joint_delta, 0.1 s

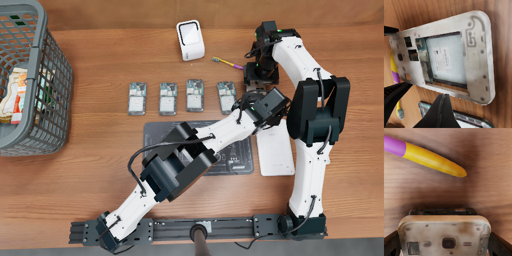R joints 5 141 117 -64 0 7, 485 -214 25, 6 0 -100, -4 -100 0, 69. L joints -53 137 101 -21 -22 57, 392 -180 47, 60 -21 -77, -75 17 -64, 0. Camera 63 32 783, 32 -1 -95, -3 -100 0

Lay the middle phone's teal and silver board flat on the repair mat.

R492470517485499492489 L579378422453586527500
